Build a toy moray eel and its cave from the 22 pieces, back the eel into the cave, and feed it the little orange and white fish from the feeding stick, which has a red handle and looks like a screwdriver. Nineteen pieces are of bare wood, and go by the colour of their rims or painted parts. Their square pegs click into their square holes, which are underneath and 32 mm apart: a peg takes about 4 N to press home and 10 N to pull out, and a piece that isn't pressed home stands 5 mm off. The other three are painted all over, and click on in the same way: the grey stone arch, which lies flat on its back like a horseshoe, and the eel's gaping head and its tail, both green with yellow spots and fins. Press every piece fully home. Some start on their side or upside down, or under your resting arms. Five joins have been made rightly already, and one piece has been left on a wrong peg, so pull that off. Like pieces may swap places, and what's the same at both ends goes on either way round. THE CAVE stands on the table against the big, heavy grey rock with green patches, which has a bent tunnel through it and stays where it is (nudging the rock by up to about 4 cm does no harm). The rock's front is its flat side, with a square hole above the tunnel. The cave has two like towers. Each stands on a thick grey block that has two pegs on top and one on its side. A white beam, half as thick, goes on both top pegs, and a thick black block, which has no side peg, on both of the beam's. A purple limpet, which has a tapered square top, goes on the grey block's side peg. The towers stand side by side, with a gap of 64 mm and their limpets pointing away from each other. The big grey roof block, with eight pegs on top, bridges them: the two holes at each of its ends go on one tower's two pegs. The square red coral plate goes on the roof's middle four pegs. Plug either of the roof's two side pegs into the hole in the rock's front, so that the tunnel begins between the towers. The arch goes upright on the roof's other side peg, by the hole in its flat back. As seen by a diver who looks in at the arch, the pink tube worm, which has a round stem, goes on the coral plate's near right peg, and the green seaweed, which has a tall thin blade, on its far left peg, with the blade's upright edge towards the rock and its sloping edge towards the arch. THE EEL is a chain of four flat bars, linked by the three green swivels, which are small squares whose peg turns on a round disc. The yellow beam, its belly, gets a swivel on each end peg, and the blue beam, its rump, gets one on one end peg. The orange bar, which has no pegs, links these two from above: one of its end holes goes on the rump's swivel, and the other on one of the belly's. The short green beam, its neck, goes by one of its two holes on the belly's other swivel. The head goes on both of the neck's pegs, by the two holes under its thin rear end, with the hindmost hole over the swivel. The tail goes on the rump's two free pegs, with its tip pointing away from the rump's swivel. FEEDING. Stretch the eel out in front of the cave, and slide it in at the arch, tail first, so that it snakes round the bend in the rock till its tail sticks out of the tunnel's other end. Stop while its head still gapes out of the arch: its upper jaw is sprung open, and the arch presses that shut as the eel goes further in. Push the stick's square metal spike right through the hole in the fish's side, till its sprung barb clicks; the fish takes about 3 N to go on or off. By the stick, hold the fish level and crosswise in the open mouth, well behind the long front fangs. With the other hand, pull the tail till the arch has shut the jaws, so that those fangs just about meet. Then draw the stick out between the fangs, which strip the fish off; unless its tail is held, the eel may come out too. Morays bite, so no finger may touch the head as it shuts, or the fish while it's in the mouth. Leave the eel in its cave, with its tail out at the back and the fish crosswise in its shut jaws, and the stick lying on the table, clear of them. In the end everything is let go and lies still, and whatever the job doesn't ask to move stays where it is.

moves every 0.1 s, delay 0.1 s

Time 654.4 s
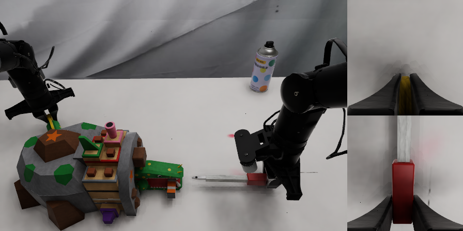C543 R550609316497600497503503600020 L412609369488598513584502555010

hold
L500499501500500500514
L500499501500500500514
L500499500500500500510
L506502492496500499500
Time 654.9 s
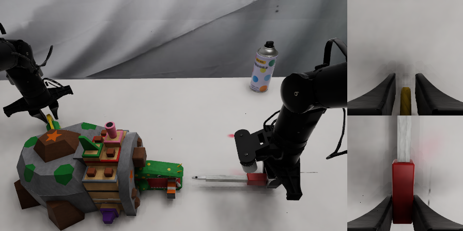C543 R550609316497600497503503600020 L410608372486597518584502555021

L510505490495500498500
L509505490495500498500
L507504492496500498500
L506504494497500499500
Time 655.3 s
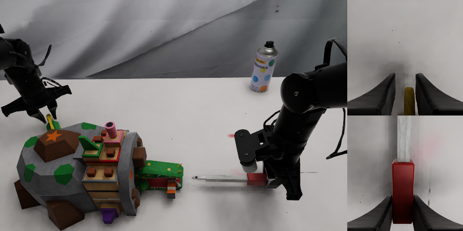C543 R550609316497600497503503600020 L410607371486598517583503555022

L505503497
L504502498
L502502498
L500502499
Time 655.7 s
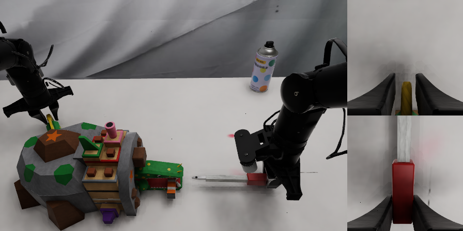C543 R550609316497600497503503600020 L411608370487598515584503555022

hold
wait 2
R509500499 L500492499
R517501499 L501483497
R521502499 L502476496
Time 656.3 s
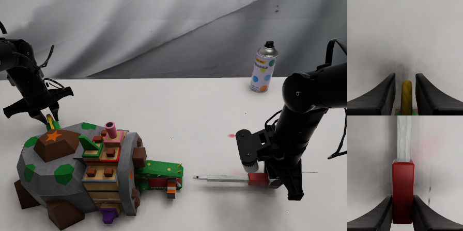C543 R553609316497600496504504600020 L411607369487598514584503555022

R519502499501500500490 L503473497
R516502499 L503476498
R513501500 L503479500502500500500
R509501500 L502483502
